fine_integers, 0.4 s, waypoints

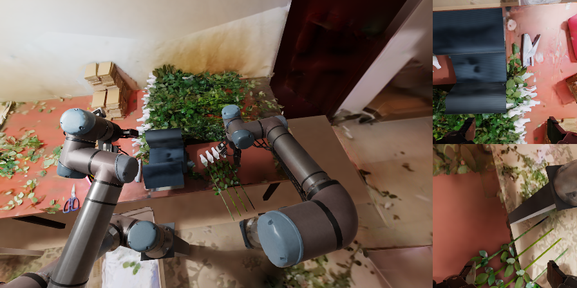R 319 -143 205, -24 -14 -96, -95 21 21, 87. L 377 361 415, 45 1 -89, 3 100 2, 88. Camera -127 -3 1103, 52 -3 -85, -10 -100 -2
31894,-14332,20468,18128,-22178,-637,8715,37749,36089,41523,446,26783,236,8759

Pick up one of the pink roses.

26178,-9689,15232,21102,-15735,366,8716,37750,36088,41528,447,26782,235,8760
